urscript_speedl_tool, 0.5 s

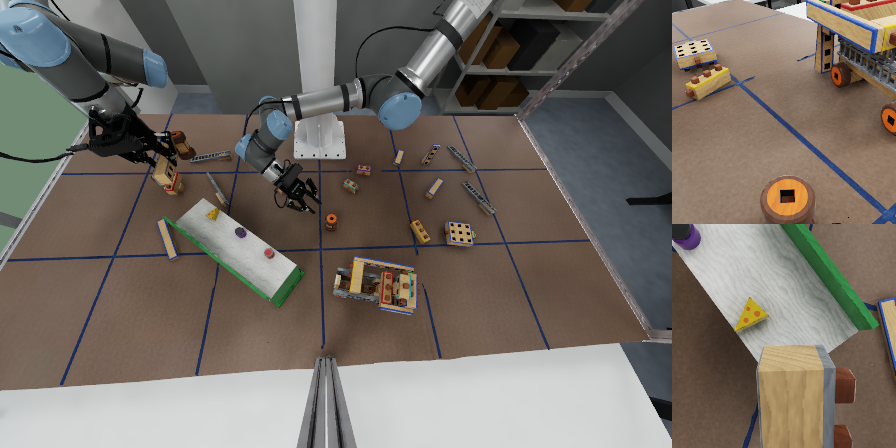R -481 497 412, 0 100 0, -94 0 -35, 44. L -46 686 386, 72 59 -38, -51 8 -85, 42. Camera 809, 4 91 42, 100 -5 0

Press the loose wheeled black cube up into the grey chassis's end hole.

speedl(in_tool([0.000, 0.000, -0.001, 0.00, 0.00, 0.00]), a=5) # right
rq_move(244) # right
speedl(in_tool([-0.009, -0.002, 0.010, 0.03, 0.06, -0.08]), a=5) # left
rq_move(131) # left
